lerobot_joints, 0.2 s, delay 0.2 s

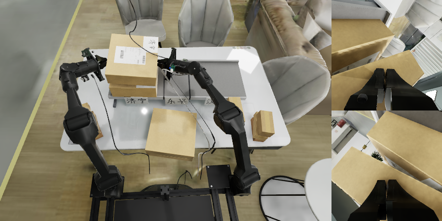R joints 25 133 -131 50 37 82, 543 73 261, 54 76 -35, -73 23 -64, 0. L joints 24 116 -110 -62 61 -56, 539 346 281, 74 -49 -46, 65 38 66, 0. Camera -136 49 954, 50 0 -87, -1 -100 -1
{"right_j1.pos": 25.4, "right_j2.pos": 132.5, "right_j3.pos": -131.1, "right_j4.pos": 50.5, "right_j5.pos": 36.6, "right_j6.pos": 81.8, "right_grip.pos": 0, "left_j1.pos": 24.4, "left_j2.pos": 116.2, "left_j3.pos": -110.0, "left_j4.pos": -62.2, "left_j5.pos": 60.8, "left_j6.pos": -56.3, "left_grip.pos": 0}

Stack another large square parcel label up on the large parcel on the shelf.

{"right_j1.pos": 27.5, "right_j2.pos": 130.8, "right_j3.pos": -128.0, "right_j4.pos": 54.0, "right_j5.pos": 30.5, "right_j6.pos": 80.4, "right_grip.pos": 0, "left_j1.pos": 24.0, "left_j2.pos": 118.4, "left_j3.pos": -113.1, "left_j4.pos": -59.9, "left_j5.pos": 63.1, "left_j6.pos": -56.9, "left_grip.pos": 0}
